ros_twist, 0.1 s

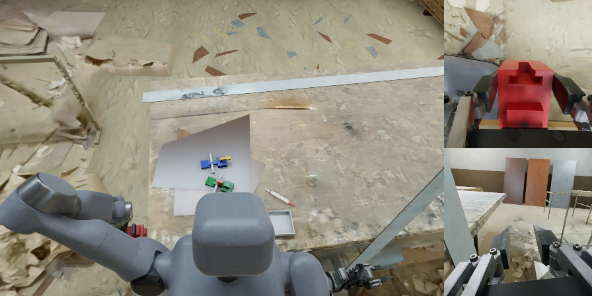R 37 -657 78, 14 -99 0, -97 -14 18, 34. L 197 439 5, -2 16 -99, 99 15 1, 60. Camera -113 31 1141, 57 -2 -82, 0 -100 2

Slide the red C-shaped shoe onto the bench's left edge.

right_twist: {linear: {x: 0.000, y: 0.000, z: 0.000}, angular: {x: 0.00, y: 0.00, z: 0.00}}
right_gripper: {position: 0.034}
left_twist: {linear: {x: 0.003, y: -0.031, z: 0.003}, angular: {x: 0.00, y: 0.00, z: 0.00}}
left_gripper: {position: 0.019}
